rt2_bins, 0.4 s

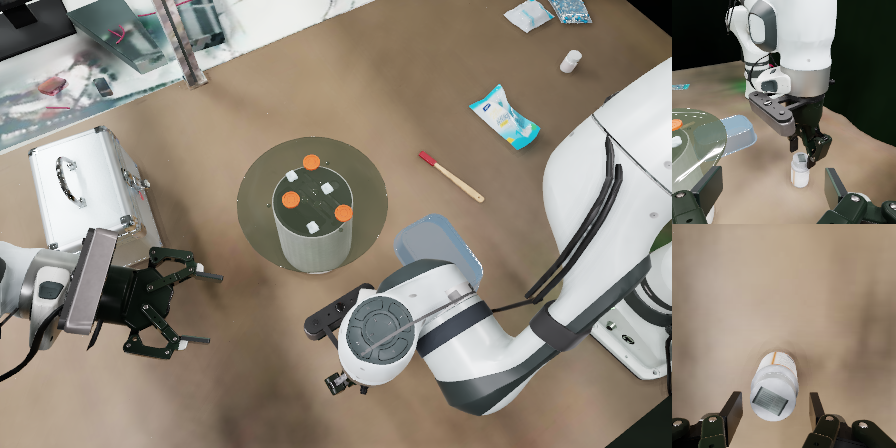R 146 2 86, -3 -1 -100, 2 -100 1, 60. L 312 161 275, -53 -77 -36, -82 57 0, 84. Camera 115 84 880, 34 -21 -92, -50 -86 1

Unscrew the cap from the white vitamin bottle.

0 128 128 128 128 127 128 204 128 128 128 128 128 128 10
